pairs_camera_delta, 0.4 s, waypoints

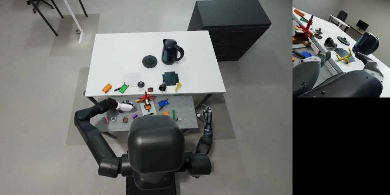R 388 76 983, -68 -66 33, 61 -75 -24, 45, tips -1 95 168, -4 160 182, -10 98 117, -31 99 119, -48 100 120. L -143 46 1177, 31 -58 76, 65 71 28, 39, tips -7 109 158, -6 171 168, 8 110 110, 33 113 109, 41 114 111. Camera 1092, -2 -40 -92

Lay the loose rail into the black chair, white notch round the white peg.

R: position x=+0 y=+0 z=+0 grip=+5 thumb thumb_x=+0 thumb_y=+0 thumb_z=+0 index index_x=+0 index_y=+0 index_z=+0 | L: position x=-41 y=+3 z=-2 rotation rx=-7.8 ry=-0.5 rz=-27.2 grip=+7
